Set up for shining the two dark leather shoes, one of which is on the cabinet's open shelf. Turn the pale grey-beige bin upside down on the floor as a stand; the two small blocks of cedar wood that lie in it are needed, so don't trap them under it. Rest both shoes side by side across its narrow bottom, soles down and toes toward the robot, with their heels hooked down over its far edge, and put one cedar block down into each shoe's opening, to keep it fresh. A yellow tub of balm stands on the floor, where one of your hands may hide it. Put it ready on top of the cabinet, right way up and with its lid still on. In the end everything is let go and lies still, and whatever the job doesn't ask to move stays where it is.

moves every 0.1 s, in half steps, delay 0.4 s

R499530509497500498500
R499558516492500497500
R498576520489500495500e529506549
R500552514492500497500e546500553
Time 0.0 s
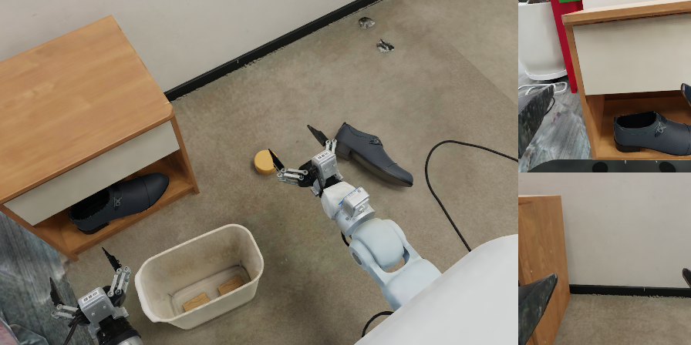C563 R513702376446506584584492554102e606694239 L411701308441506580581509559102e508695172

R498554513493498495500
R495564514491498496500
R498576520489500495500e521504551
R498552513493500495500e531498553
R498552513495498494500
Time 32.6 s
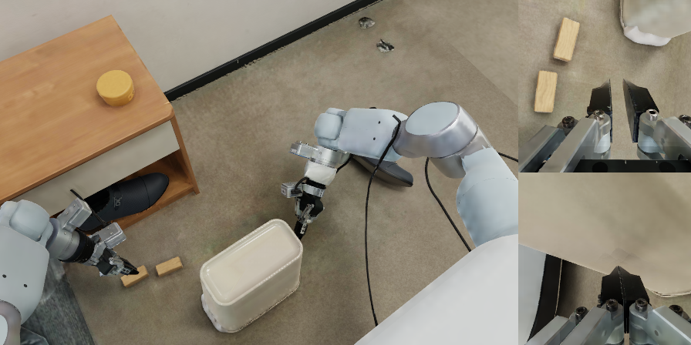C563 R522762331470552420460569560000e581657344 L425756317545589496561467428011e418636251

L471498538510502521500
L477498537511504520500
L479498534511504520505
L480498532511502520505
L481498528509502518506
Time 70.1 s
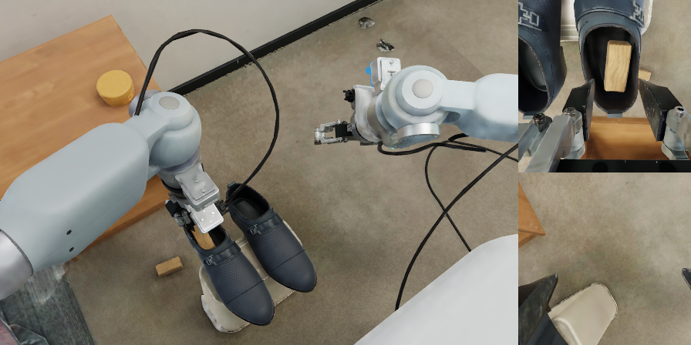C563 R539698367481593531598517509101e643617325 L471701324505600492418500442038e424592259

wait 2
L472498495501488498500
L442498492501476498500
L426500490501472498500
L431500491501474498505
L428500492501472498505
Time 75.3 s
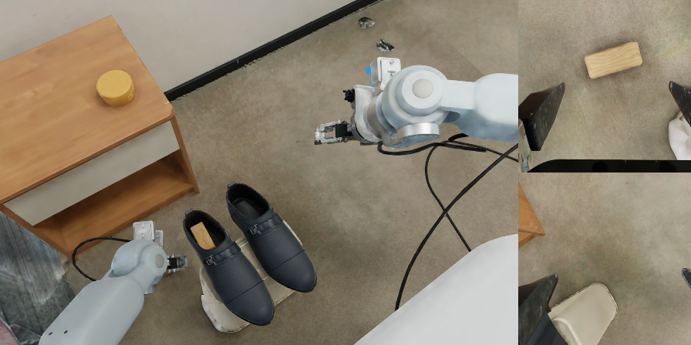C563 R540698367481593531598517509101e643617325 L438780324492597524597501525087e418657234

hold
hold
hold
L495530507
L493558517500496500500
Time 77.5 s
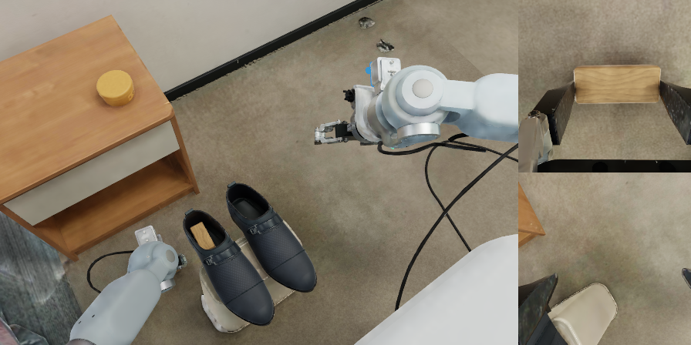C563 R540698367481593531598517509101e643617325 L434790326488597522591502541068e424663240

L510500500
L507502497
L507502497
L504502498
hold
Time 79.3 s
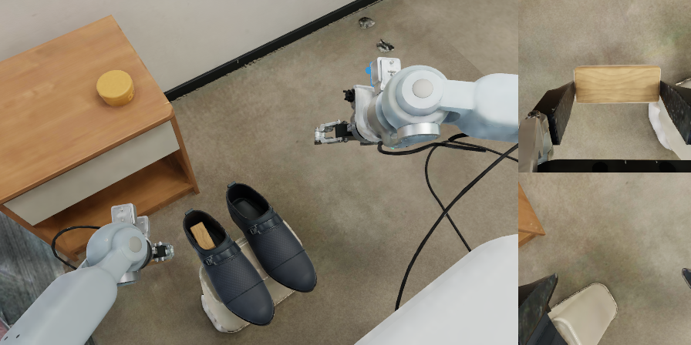C563 R540698367481593531598517509101e643617325 L438749322499597524599498512068e409635229

L503388478499534502490e525340503
L513390485499536502490
L524394490500536500490
L553412508500534500490e543404522
L572428523500534500490e550422544
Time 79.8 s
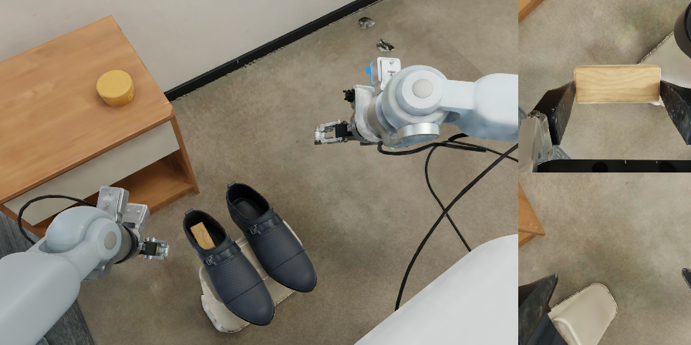C563 R540698367481593531598517509101e643617325 L442721318510597523598494481068e408600230

L574460530498530499490
L560484532500524500490
L561494535500524500490
L538496522501514498490e543468547
L539498525501514498490e549464549
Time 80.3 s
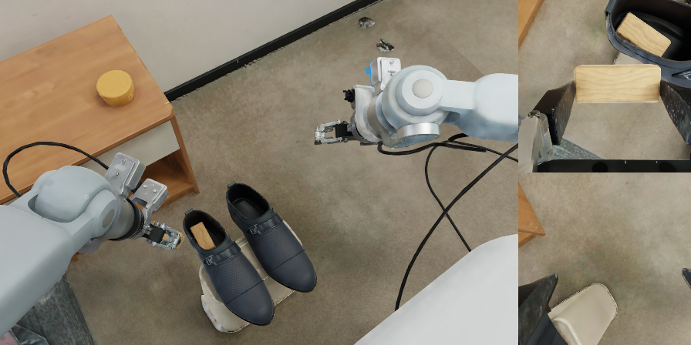C563 R540698367481593531598517509101e643617325 L458701321518597517587493451068e419577237

L541502526499518502490
L561500535500522500490
L537500523500514500490e542484541
L539500525501514498490e546484542
L543502530500518500490
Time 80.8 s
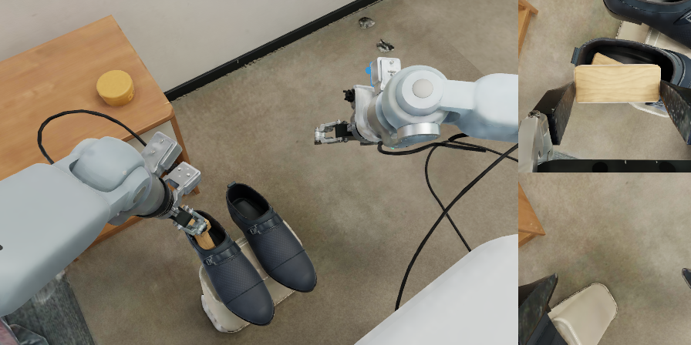C563 R540698367481593531598517509101e643617325 L471700328522597514577491437068e429572250

L560500537500522500490
L539500525500514500490
L539508525501514498490
L547520530499518497490
L554520528499518497490
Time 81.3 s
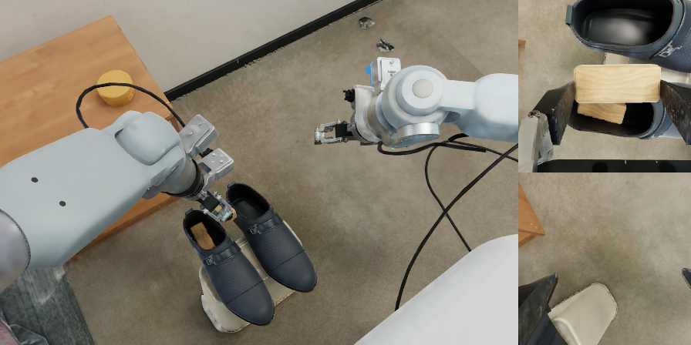C563 R540698367481593531598517509101e643617325 L484700334525596510566490426068e438571261

L528534519500508500490
L512550511e484552520
L504562501e474562516
L506560499
L502546501
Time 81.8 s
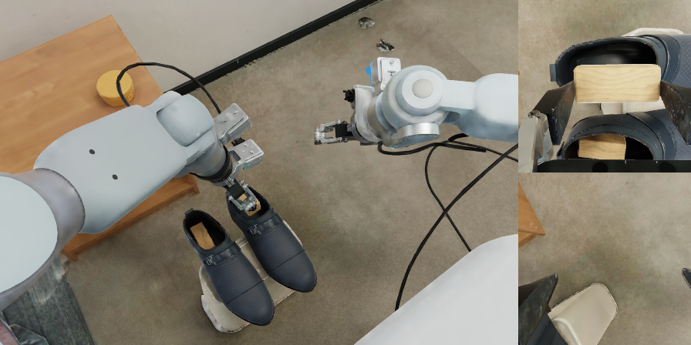C563 R540698367481593531598517509101e643617325 L493704340527596507558490419068e443576269

L499536502
L497518501500500500514
L497508498500500500508e489512498
L497504498500500500506e491510496
L499504497
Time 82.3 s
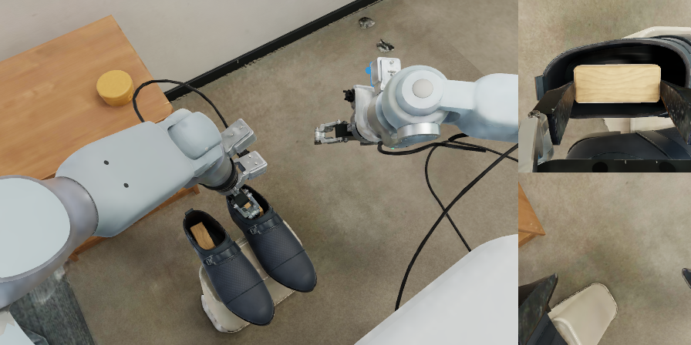C563 R540698367481593531598517509101e643617325 L494717340527596507558489419069e441586273

L501504496
L501504496
L501476496
L499446497
L499410502
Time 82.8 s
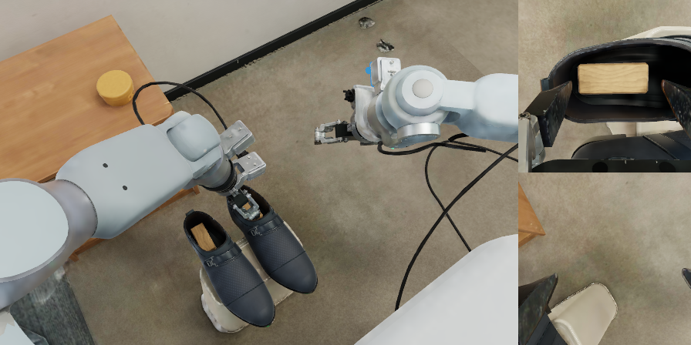C563 R540698367481593531598517509101e643617325 L494717340527596507558490419076e440586272

L497390505
L487384498503500499515
L477386491502500501515
L471388485502498501523
L470386487504500501515
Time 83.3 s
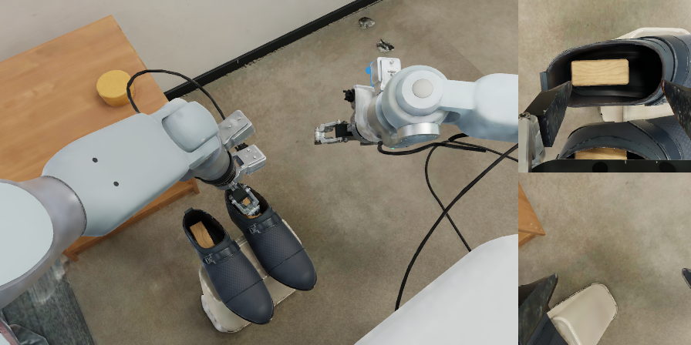C563 R540698367481593531598517509101e643617325 L493700339527596506558488419077e439577266

L480430494504500501509
L493474503
Le508494503
hold
hold
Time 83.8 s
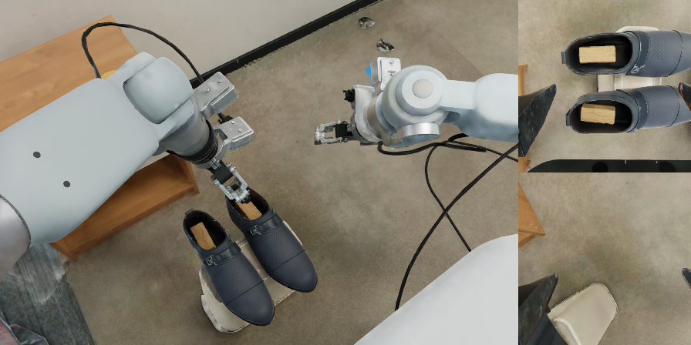C563 R540698367481593531598517509101e643617325 L487678336527596507558490419101e439565256

hold
hold
hold
hold
hold
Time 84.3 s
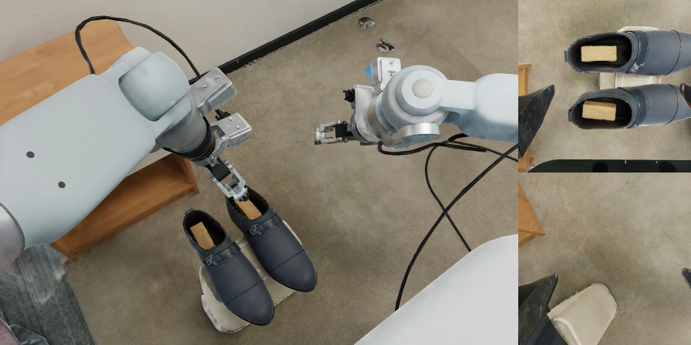C563 R540698367481593531598517509101e643617325 L487678336527596507558490419101e440563255

hold
hold
hold
hold
hold
hold
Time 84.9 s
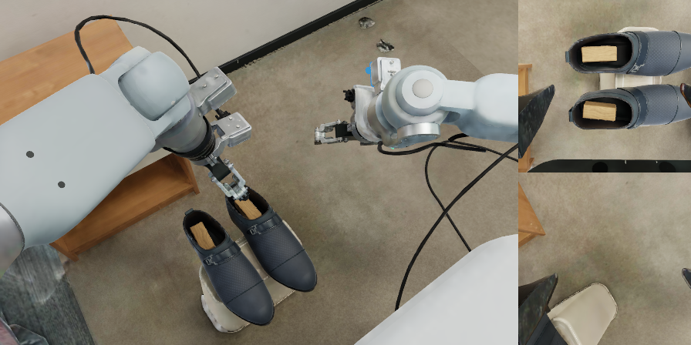C563 R540698367481593531598517509101e643617325 L488678336527596507558490419101e440563255

hold
hold
hold
hold
hold
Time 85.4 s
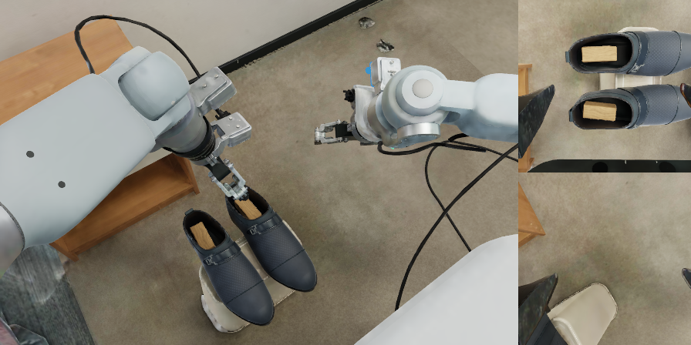C563 R540698367481593531598517509101e643617325 L487678336527596507558490419101e440563255

done
